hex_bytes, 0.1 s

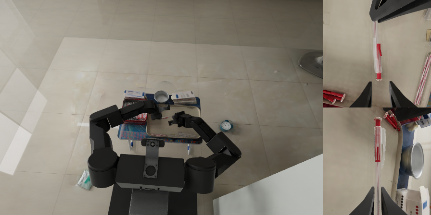R 101 1183 649, -54 64 55, -14 -71 69, 8. L 3 1158 633, 36 93 7, 16 1 -99, 22. Camera 1248, 1 85 52, 100 -1 0

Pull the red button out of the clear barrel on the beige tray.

7FF7FB801800800800F297FD805800800800800C7A
